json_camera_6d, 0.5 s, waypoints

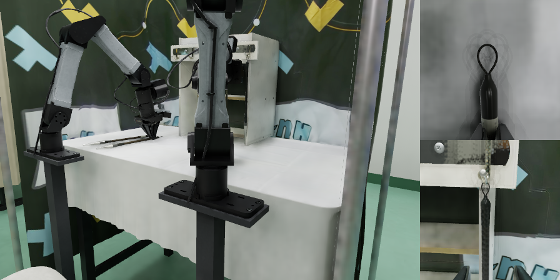R 85 -224 910, 49 -33 81, 87 8 -49, 24. L -231 -15 1163, 13 92 37, 79 13 -60, 7. Camera 237, 1 -98 -20
{"right": {"position": [0.085, -0.224, 0.910], "rotation": [-0.096, -0.940, -0.327, 0.865, 0.084, -0.494], "gripper": 0.024}, "left": {"position": [-0.231, -0.015, 1.163], "rotation": [0.596, -0.371, 0.712, 0.793, 0.132, -0.595], "gripper": 0.007}}

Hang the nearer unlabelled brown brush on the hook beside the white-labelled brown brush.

{"right": {"position": [0.085, -0.225, 0.909], "rotation": [-0.096, -0.939, -0.330, 0.865, 0.086, -0.494], "gripper": 0.024}, "left": {"position": [-0.200, -0.137, 1.128], "rotation": [0.548, -0.620, 0.562, 0.788, 0.159, -0.594], "gripper": 0.000}}
